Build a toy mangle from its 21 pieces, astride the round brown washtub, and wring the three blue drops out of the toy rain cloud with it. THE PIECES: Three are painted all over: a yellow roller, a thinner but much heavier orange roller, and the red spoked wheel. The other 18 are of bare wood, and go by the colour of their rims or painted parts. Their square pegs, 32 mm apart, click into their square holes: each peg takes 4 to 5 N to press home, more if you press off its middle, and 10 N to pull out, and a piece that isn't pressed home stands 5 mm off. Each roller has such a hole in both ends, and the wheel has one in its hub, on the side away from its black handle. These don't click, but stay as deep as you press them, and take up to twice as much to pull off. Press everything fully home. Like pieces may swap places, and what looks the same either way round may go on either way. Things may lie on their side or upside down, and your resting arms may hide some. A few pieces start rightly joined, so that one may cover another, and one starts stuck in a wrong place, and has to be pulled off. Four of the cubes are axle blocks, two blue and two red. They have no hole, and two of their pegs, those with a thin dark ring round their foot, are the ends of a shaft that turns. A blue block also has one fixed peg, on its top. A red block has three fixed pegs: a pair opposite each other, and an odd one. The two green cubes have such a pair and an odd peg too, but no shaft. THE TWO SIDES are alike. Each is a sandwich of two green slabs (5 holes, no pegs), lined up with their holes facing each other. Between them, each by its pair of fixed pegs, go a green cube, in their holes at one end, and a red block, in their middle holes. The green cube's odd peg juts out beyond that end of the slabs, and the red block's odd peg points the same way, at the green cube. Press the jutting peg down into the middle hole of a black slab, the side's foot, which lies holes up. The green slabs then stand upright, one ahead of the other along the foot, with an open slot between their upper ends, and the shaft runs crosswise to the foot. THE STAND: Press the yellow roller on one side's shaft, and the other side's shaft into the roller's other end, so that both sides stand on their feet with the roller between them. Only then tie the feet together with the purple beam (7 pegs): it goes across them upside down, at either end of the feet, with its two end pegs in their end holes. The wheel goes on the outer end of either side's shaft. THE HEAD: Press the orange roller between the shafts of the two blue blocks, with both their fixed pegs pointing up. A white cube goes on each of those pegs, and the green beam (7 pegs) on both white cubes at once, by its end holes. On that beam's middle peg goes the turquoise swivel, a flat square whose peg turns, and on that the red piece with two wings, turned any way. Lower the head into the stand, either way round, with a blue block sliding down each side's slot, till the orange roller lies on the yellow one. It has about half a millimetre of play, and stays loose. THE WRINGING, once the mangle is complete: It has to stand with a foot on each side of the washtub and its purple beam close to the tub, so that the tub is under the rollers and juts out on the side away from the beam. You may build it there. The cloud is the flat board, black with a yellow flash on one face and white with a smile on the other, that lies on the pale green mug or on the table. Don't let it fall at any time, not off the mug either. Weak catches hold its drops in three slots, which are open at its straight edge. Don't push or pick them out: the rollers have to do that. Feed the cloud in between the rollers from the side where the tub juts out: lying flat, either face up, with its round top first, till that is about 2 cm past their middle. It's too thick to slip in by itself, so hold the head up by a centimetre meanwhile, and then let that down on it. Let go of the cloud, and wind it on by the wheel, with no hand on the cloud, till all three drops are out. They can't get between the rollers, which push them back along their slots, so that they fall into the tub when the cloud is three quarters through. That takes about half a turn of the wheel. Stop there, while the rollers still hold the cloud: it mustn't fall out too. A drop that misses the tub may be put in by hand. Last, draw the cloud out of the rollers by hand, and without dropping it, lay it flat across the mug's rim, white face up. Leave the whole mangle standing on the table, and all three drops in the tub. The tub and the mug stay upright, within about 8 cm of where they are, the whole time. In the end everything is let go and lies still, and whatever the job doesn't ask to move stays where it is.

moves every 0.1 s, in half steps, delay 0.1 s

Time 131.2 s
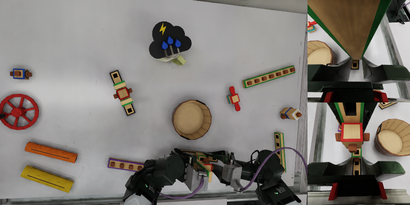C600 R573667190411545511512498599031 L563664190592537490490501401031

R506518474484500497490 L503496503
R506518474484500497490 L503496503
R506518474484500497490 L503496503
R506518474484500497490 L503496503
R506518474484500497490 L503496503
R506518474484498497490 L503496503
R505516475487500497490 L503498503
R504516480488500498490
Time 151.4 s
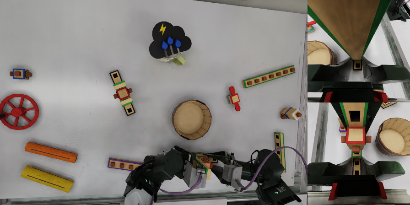C600 R574667189411544510511500599031 L563666191593536488487501401031

R505512488493502496490 L509498495
R505512488493502496490 L509498495
R505512488493502496490 L508498494
R505512488493502496490 L508498494
R505512488493502496490 L508498494
R505512488493502496490 L508498494
R505512488493502496490 L508498494
R505512488493502496490 L508498494
R505512488493502496490 L508498494
R505512488493502496490 L508498494
R505512488493502496490 L505500497
R505512488493502496490 L505498497
R505512488493502496490 L504498498
R505512488493502496490 L505498497
R505512488493502496490 L505498497
R505512488493502496490 L505498497
R505512488493502496490 L505498497
R505512488493502496490 L505498497
R505512488493502496490 L504498498
R505512488493502496490 L504498498
R505512488493502496490 L500498500
R505512488493502496490 L497498503500498500490
R505512488493502496490 L500498500500500500490
R505512488493502496490 L503498497
R505512488493502496490 L503498497
R505512488493502496490 L503498497
R505512488493502496490 L504498495
R505512488493502496490 L505498497
R505512488493502496490 L505498497
R505512488493502496490 L505498497
R505512488493502496490 L505498497
R505512488493502496490 L505498497
R505512488493502496490 L504498498
R505512488493502496490 L504498498
R505512488493502496490 L505498497
R505512488493502496490 L504498498
R505512488493502496490 L505498497
R505512488493502496490 L505498497
R505512488493502496490 L505498497
R505512488493502496490 L504498498
R505512488493502496490 L505498497
R505512488493502496490 L504498498
R505512488493502496490 L504498498
R505512488493502496490 L504498498
R505512488493502496490 L505498497
R505512488493502496490 L500498500
R505512488493502496490 L496498505
R505512488493502496490 L497498503
R505512488493502496490 L497498503
R505512488493502496490 L501498498
R505512488493502496490 L507498495500502500490
R505512488493502496490 L511498496
R505512488493502496490 L514498496501504498490
R505512488493502496490 L517498496
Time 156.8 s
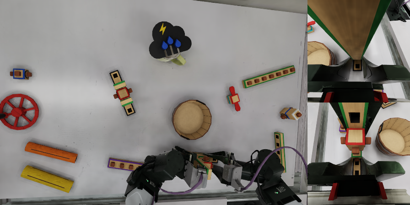C600 R574667189411544510511500599031 L564666191592536488487501401031

R505512488493500496490 L519498495501506498490
R502510488494500498490 L522494495503508497490
R497506487496498499490 L525490495505508494490
R493502489497496500490 L528484492508510491490
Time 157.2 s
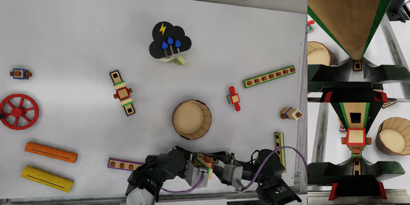C600 R574667189411544510511501599031 L564666191592537487486499401031

R488496490500494503490 L532478493510510488490
R482488490502490507490 L539468490513514485490
R475480493505488509490 L546458488516516480490
R472476493508486512490 L550454487518518478490
R471472494509486515490 L551450485517518476490
R471474494509486515490 L551450485517518476490
R471474494508486512490 L551450485517518476490
R478482492505488509490 L544460490516516480490
R485488493502492507490 L538466495514512483490
R488492495502494504490 L532472495511510486490
R489494494502494504490 L531474497511510486490
R492498494500496503490 L528478497510508488490
R495502493499498502490 L525484497508508491490
R498506493496498499490 L521488499506506492490
R496506492 L521488499506506492490
R500508490494500498490 L518492500507504495490
R503512490494502495490 L513498500505504497490
R503514490494502495490 L513498500505504497490
R503512490494502495490 L513498500505504497490
R503512490494502495490 L514498499504504495490
R503512490494502495490 L514498499504504495490
R503512490494502495490 L513498500505504497490
R503512490494502495490 L514498499505504497490
R503512490494502495490 L514498499505504497490
R503512490494502495490 L513498500504504495490
R503512490494502495490 L513498500504504495490
R503512490494502495490 L514498499505504497490
R503512490494502495490 L514498499505504497490
R503512490494502495490 L514498499505504497490
R503512490494502495490 L513498500504504495490
R503512490494502495490 L514498499505504497490
R503512490494502495490 L507498501504502498490
R503512490494502495490 L502498501
R503512490494502495490 L497498500503500497490
R503512490494502495490 L494500501
R503512490494502495490 L495498496
R503512490494502495490 L496498492
R503512490494502495490 L496498492
R503512490494502495490 L496498492
R503512490494502495490 L496498492
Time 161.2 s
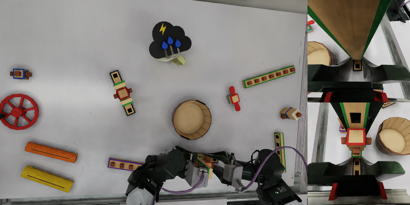C600 R574667189411544510511501599031 L564666191592536487486499401031

R503512490494502495490 L496498492
R503512490494502495490 L496498492
R503512490494502495490 L496498492
R503512490494502495490 L496500492
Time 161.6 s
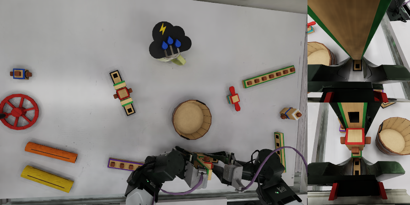C600 R574667189411544510511501599031 L564666191593536488487502401031

R503512490494502495490 L498500493
R503512490494502495490 L495500496
R503512490494502495490 L495500496
R503512490494502495490 L495500496
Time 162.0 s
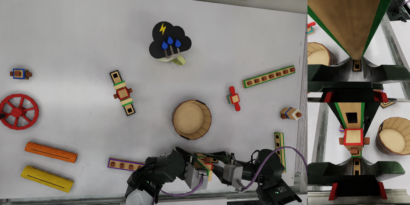C600 R574667189411544510511501599031 L564666190593536489487502401031

R503512490494502495490 L495500496
R503512490494502495490 L495500496
R505512491494502495490 L494500498
R503512490494502495490 L495500496
R503512490494502495490 L495500496
R503512490494502495490 L495500496
R502512491494502495490 L497498497
R503512490494502495490 L500498500497504500490
R505512491494502495490 L503498500
R503512490494502495490 L506498499
R503512490494502495490 L510498498
R503512490494502495490 L513498497497506500490
R505512491494502495490 L515498497498506499490
R503512490494502495490 L517498498498508499490
R500510490495500496490 L518494497500508497490
R496506489496498499490 L521490496501510496490
R492502491499496502490 L524484496502510494490
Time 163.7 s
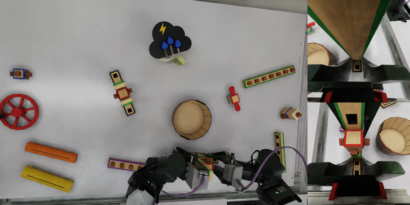C600 R574667189411544510511501599031 L565666190593536488487502401031

R488496493500494503490 L527478496505512491490
R481488495503492505490 L532468495506514487490
R475480495507490511490 L539460493510518482490
R474476497508488512490 L542454493511518480490
R471474497510486513490 L545450493512520479490
R471474497510486513490 L545450493512520479490
R471474497510486513490 L545450493512520479490
R478482498505490509490 L537460496510516482490
R484488497503494505490 L530466501507514485490
R488492498502496504490 L526472503505512488490
R488494498 L523474503505512488490
R491498498500498503490 L520480504503510490490
R495502496499498502490 L517484504502508491490
R498504496498500499490 L513488506502508494490
R498504496 L513488506502508494490
R499508494495502496490 L511494506500506497490
R505512494494502495490 L508498506498504499490
R505512494494502495490 L508498506
R502512494494502495490 L508498506
R502512494494502495490 L508498506
R504512493494502495490 L508498506
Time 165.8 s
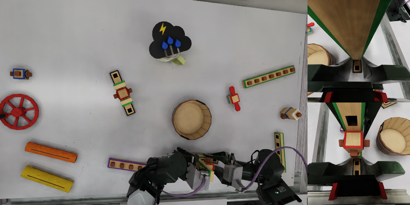C600 R574667188411544509511501599031 L565666190592536488486502401031

R504512495494502495490 L506498505
R504512493494502495490 L505498507
R502512494494502495490 L502498507
R504512493494502495490 L502498507
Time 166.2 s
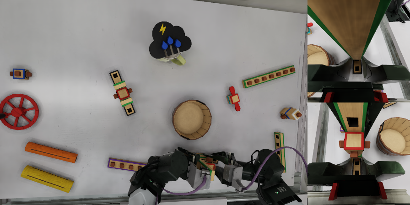C600 R574667188411544509511501599031 L566666190592536486485500401031

R502512494494502495490 L502498507
R504512495494502495490 L502498507
R502512494494502495490 L502498507
R504512493494502495490 L501498506
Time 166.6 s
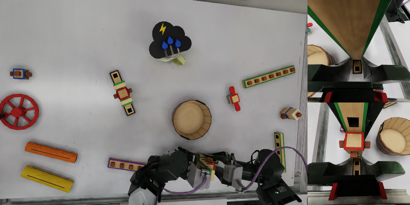C600 R574667188411544509511501599031 L566666190592536485484500401031

R502512494494502495490 L501498506
R502512494494502495490 L501498506
R502512494494502495490 L501498506
R502512494494502495490 L506498499504502498490
R504512493494502495490 L508500494
R498510493495500496490 L511494493504504498490
R495506493497498497490 L515490494507504495490
R491500492499496502490 L519484492506506492490
R487494494500494503490 L525476492509508489490
R480486496505492507490 L532466490513512485490
R474476497507488511490 L540454489516514480490
R470472499510486513490 L544450487518516478490
R467468499511486515490 L547444487519518477490
R467468499511486515490 L547444487519518477490
R468468497511486515490 L547444487519518477490
R468470497509486515490 L547444487517516476490
R470470496509486515490 L547444487517516476490
R477480497505490509490 L538456492515514481490
R483486496504492508490 L531464494513510485490
R487492497501494506490 L525470497511508486490
R487492500502496504490 L524472499510508488490
R491496498500496503490 L520478498509506489490
R494500498499498502490 L517482498508504491490
R495504496498500499490 L513488500505504494490
R497504495 L513488500505504494490
R499508494497502497490 L510494500505502497490
R502512494495502496490 L504498501504500498490
R505512494494502495490 L504500501
R504512495494502495490 L504500501
R502512494494502495490 L504498501
R502512494494502495490 L504500501
R502512494494502495490 L504498501
R502512494494502495490 L504500501
R502512494494502495490 L504500501
R502512494494502495490 L504500501
R502512494494502495490 L504500501
R504512495494502495490 L504498501
R502512494494502495490 L504498501
R502512494494502495490 L504500501
R502512494494502495490 L504500501
R502512494494502495490 L504500501
R502512494494502495490 L504498501
R502512494494502495490 L506498499
R499508494495500496490 L511494496505502497490
R494504492498498499490 L516490493505504494490
R489498494499496502490 L520482491508508491490
R485492496502494504490 L526474490510508488490
R477482497505490509490 L534462489514512483490
R470472499510486513490 L544450487518516478490
R467468499511484515490 L548444485519518477490
R464462499512484517490 L551438485520518472490
R464464499512484517490 L551438485520518472490
R464464499512484517490 L551438485520518472490
R464464496510484516490 L551438485520518472490
R464464496510484516490 L551438485520518472490
R474474497508488512490 L542450490518514478490
R480482496504492508490 L533460494514512483490
R484488497502494507490 L527468496511508486490
R486490499503494505490 L527468496511508486490
R488494498502496504490 L523476498509506489490
R491498498500498503490 L520480498508506491490
R495500496499498502490 L514484499506504492490
R495502496498500499490 L514488499507504495490
R499506494497500497490 L510492500505502497490
R502510494495502496490 L506496499504502498490
R504512493494502495490 L504500501503500500490
R504512493494502495490 L504500501
R504512493494502495490 L504500501
R504512493494502495490 L504500501
R502512494494502495490 L506500499
R504512493494502495490 L506498499
R502512494494502495490 L506498499
R502512494494502495490 L504500501
R504512493494502495490 L506500499
R504512493494502495490 L506500499
R504512493494502495490 L504498501
R502512494494502495490 L504500501
R502512494494502495490 L506500499
R504512493494502495490 L504500501
R504512493494502495490 L505498497503496500490
R504512493494502495490 L508498494503490500490
R498508493497500497490 L512492492504492495490
R492502494497498500490 L516486493506494492490
R487496494500494503490 L523476491509498489490
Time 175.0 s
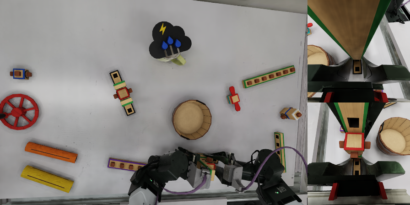C600 R574667188411544509511501599031 L567666190592536486485500401031

R480488496505492507490 L527466489511504486490
R471474497508488512490 L537450486515508479490
R462462500513482519490 L548434482520512472490
R459456500515480520490 L553426479523514469490
R454450499518478522490 L557418477525518466490
R456452497516478521490 L557418477525518466490
R456452497516478521490 L556418479525518466490
R466464498512484517490 L544434484520512472490
R474474497508488512490 L536448491518508478490
R481482498505492509490 L528458494514504483490
R481484498504492508490 L528460494514504483490
R486490499503494505490 L522468495511502486490
R488494498502496504490 L518474497510500488490
R491498498500498503490 L513480497508500491490
R494500498500498500490 L511484499508498494490
R497504495498500499490 L507488498507496495490
R499508494497500497490 L503494500505496497490
R502512494495502496490 L500498500504494498490
R502512494495502496490 L500500500504494498490
R502512494495502496490 L500500500504494498490
R502512494495502496490 L500500500504494498490
R502512494495502496490 L500500500504494498490
R502512494495502496490 L500500500504494498490
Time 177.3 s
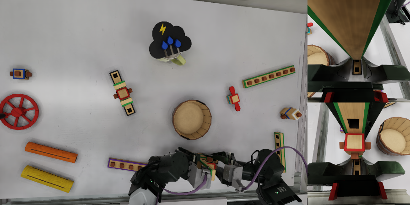C600 R574667188411544509511501599031 L567666190593535487486500401031

R502512494495502496490 L500500500503494500490
R502512494495502496490
R502512494494502495490
R502512494494502495490
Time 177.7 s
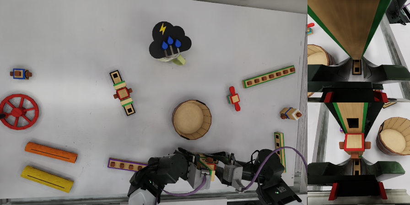C600 R574667188411544509511501599031 L567666190593535489488500401031

R502512494494502495490
R502512494494502495490
R502512494494502495490
R502512494494502495490
R502512494494502495490
R502512494494502495516
R502512494494502495516
R502510494495502496513
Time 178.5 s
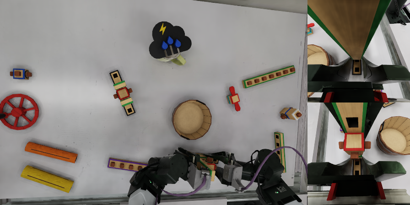C600 R575669187412546508512505599039 L567666189593535488487501401031

R494488513509500502500 L492500509
R491480521515500504500 L488502511
R491480521515500504500 L488502511
R504476521515500504500 L487502510
R516470518515500504500 L488502511
R544460518513500503500 L488502511499496502514
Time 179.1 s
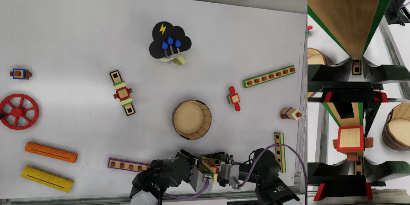C600 R576671185413549506512509599046 L569666187593534488486502401031

R567452516512500502500 L488500511499496502509
R562448519515498504500 L488502511499496502507
R561444532513498497500 L489494504
R560436547511500493500 L491484498
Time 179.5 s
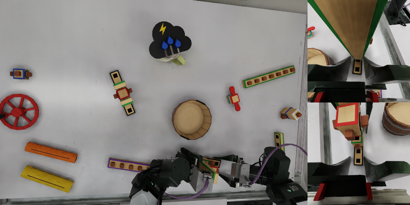C600 R586671182415553506518518597046 L569666188593534489487503401040

R554436557514502493500 L491480498496500505500
R557444560507506485514 L493470496496500505500
R561456552499510479514 L492466494493500505500
R568458553494514472510 L494470495492502506500
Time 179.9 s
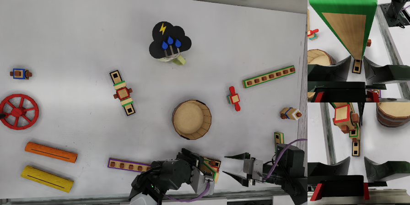C600 R595665184418558504523525594054 L569662189594533490488505401040

R573458560494518469500 L495474496492502506500
R574462555493520468500 L495484496492502506500
R575464551488522467500 L494494492492502506500
R576466549487524466500 L494498492492502506500
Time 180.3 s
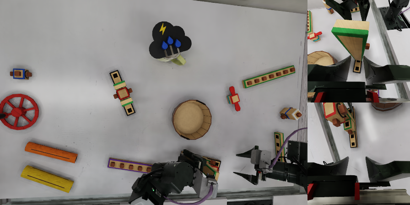C600 R604662186428569500534535587060 L569658189594533490488505401040

R576464549488524464500 L494498495493502505500
R576464546489526463500 L494498495493502505500
R577464545489526463500 L495496493493502505500
R578466543490528461500 L494496495493502505500
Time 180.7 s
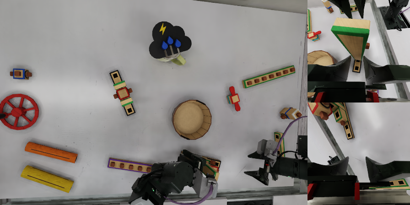C600 R613659186440579494549543576060 L569659189594534490488504401040

R579468542490530461500 L495496496493502505500
R581468540492530460500 L495496496495502503500
R581466540493530458500 L495494496495502503500
R581466540493530458500 L495494496495502503500
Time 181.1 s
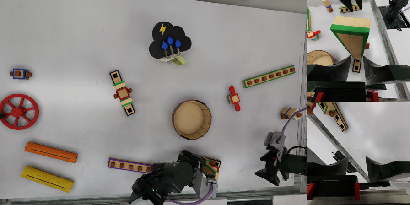C600 R622656185453587486565545561060 L569659189593534490488504401040

R580468537494530457500 L495494496495502503500
R582468536493530455500 L495494496495502503500
R581470533494532454500 L497494495495502503500
R583470534495532452500 L497494497
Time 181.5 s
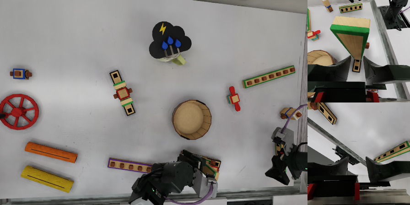C600 R631653185467592478580539546060 L568659189593535490488503401040

R583472532498532452500 L497496497
R584476530498530452500 L497500495
R584478530499530450500 L497502495
R582488529498528449500 L497500497
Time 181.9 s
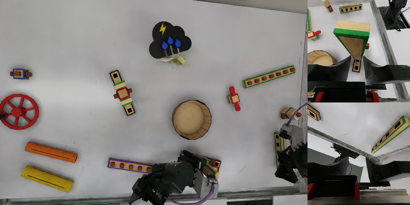C600 R640650184482593468591527530060 L568658189593535490488503401040

R582496529499528448500 L497500497
R570512531506522455500 L497500497
R559524533512516463500 L498500496
R548528536518512471500 L497500497
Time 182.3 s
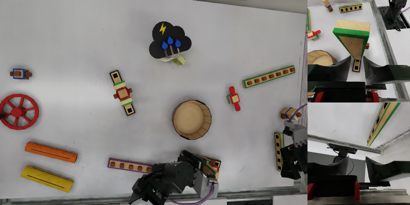C600 R647651182495591458598513517060 L568658189593535490488503401040

R541534539521508478500 L497500497
R535528542522506482500 L498500496
R533528545523504485500 L497500497
R530526545524502486500 L498500496
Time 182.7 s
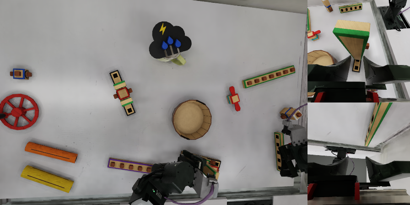C600 R649654181500590456599507514060 L568658189593535490488503401040

R529528544526502487500 L497500497
R527530543524502489500 L498500496
R526524544524502489500 L497500497
R527522546524502489500 L497500497
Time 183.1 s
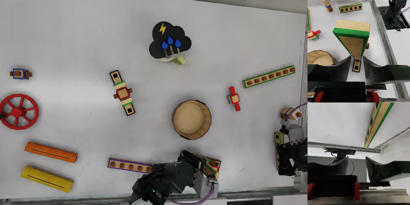C600 R649656181500589455599506513060 L568658189593535490488503401040

R527522546526500490500 L497500497
R526520544526500490500 L498500496
R526516544524500489500 L497500497
R527512546524500489500 L497500497
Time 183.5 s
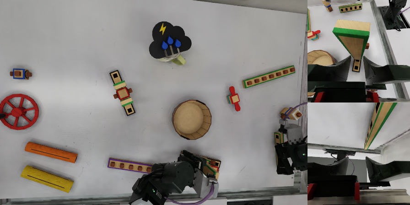C600 R649658181500590456599506513060 L568658188593535490488503401040

R527510546524500489500
R526510544524500489500
R526510544526500490500
R526510544526500490500
R526510544523500491500
R526508544523500491500
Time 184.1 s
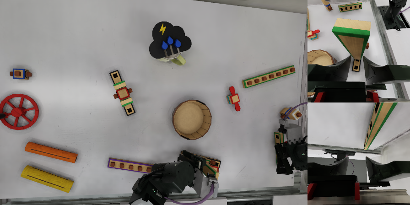C600 R649658181501590456599506513060 L568659188593536490488502401040

R526508544523500491500 L500498497
R526508544526500490500
R526508544526500490500
R526508544526500490500
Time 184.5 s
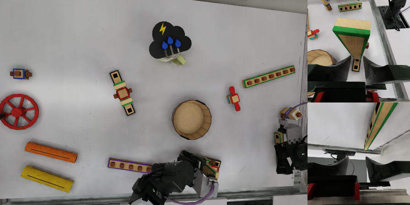C600 R649659181501590456599506513060 L568659188593536489488501401040

R526508544526500490500
R526506544525500492500
R523506542523500491500
R522504539522500492500
R521504541522500492500
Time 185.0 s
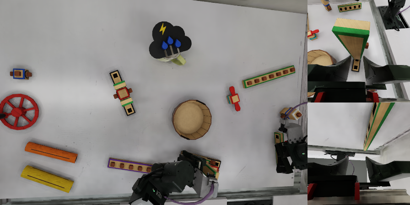C600 R650659181501590457599505513060 L568658188593536489487501401040

R520502539520500491500
R520502539520500491500
R521502538520500491500
R520502539522500492500
R520502539522500492500
R520504539522500492500
R520504539522500492500
R520504539522500492500
R500500500500500500500
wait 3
R501502506
R502502507
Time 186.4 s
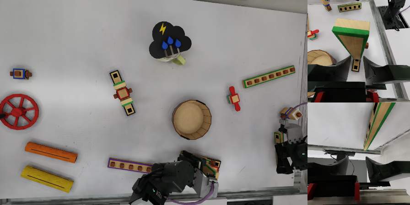C600 R650659181501590456599505513060 L568658188593535489487501401040

R502502507
R501502506
R501502506
R502502507
R502502507
R502502507
R502502507
R501502506
R501502506
R502502507
R502502504
R503502505
R501502506
R503502505
R503502505
R502502504
R502502504
R502500501500500500500
R500500500
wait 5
R500490500
R500478503
R506460515508500496500
R514444530515500494500
R518462538522500492500
R518484535521500494500
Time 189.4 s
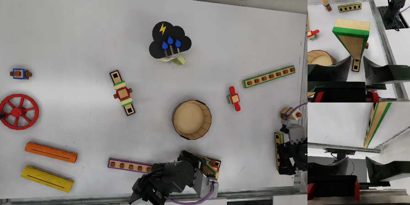C600 R650656182501590456599505513060 L568658188593535489487501401040

R514502524518500494500
R514510524518500494500
R514514524516498493500
R512516520515498494500
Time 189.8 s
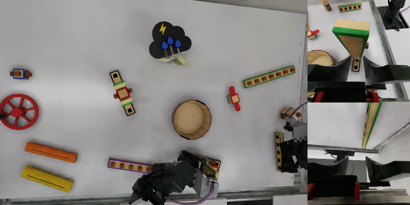C600 R651656184502591460599504512060 L568658188593535489487501401040

R510518519512498495500
R512520517512498495500
R510514516511498496500
R510514516511498496500
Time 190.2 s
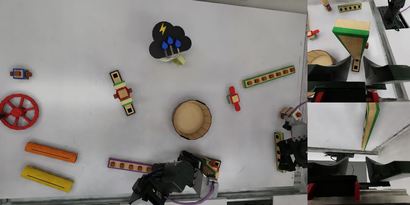C600 R651658184502592461599503513060 L568658188593535489487501401040

R509512515511498496500
R510510513508498496500
R508508512508498496500
R509504515508498496500
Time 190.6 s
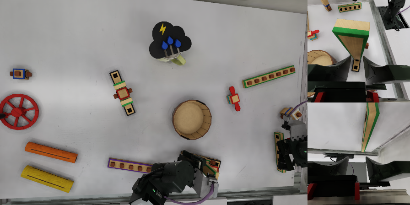C600 R651659185503593462599502513060 L568658188593535489487501401040

R509504515508498496500
R508504512508498496500
R508504512508498496500
R508504512508498496500
R508502512508498496500
R508502512508498496500
R508502512507498498500
R507500511507498498500
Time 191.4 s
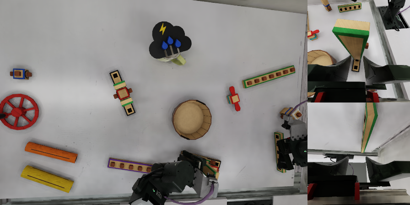C600 R652660185503593463599502513060 L568658188593535489487501401040

R506500508
R506500508505500497500
R506500508
R506500508
R506500508
R506500508
R505500507
R505500507
R503498505
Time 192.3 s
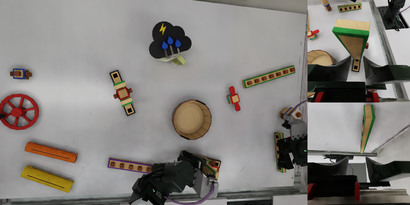C600 R652660186504593464599501513060 L568658188593535489487501401040

R502498504
R500498503
R500498503
R500498503
R500498503
R500498503
R502498501
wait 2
R502506501 L503498500
R503514500 L506496499
R506534499 L510494500
R505550497 L510494500
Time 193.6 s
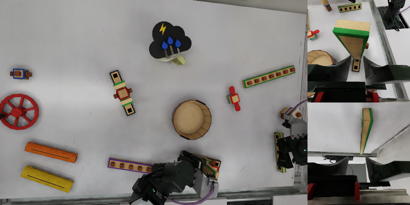C600 R653661186505594465599500513060 L568658188593535489487502401040

R506554499 L507496501
R506552502
R505540504 L501504498
R504528501 L501504498
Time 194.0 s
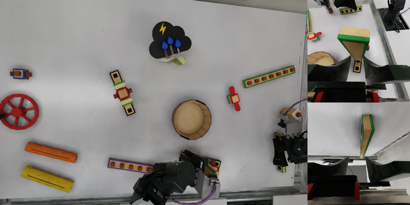C600 R653667186505594466599499512060 L569657189593534489487503401040

R503518500 L501504498497498503479
R501514498 L501504498497498503479
R501512496 L501506498497498503485
R501512496 L501506498497498503488
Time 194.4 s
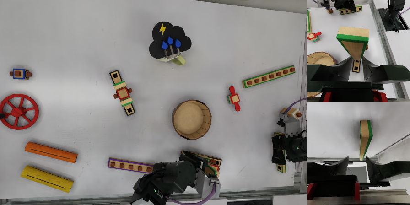C600 R653668187505594467599499512060 L569657189593534489487502401032

R499512494495498503500 L500506500497498503488
R499512494495498503500 L500506500497498503488
R495512493495498503500 L501506498
R491512495495496503500 L501506498
R482512493495496503500 L500506500
R474510494495496503500 L500506500
R469510493495498503500 L501506498
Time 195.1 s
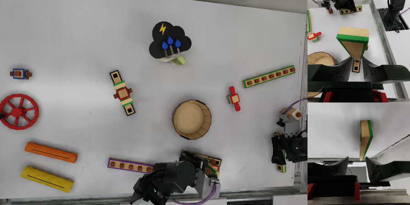C600 R653669186505594467599499512060 L569657189593534489487502401032

R465508495 L501506498
R470506496 L501506498
R474504497 L500506500
R480502499 L501506498
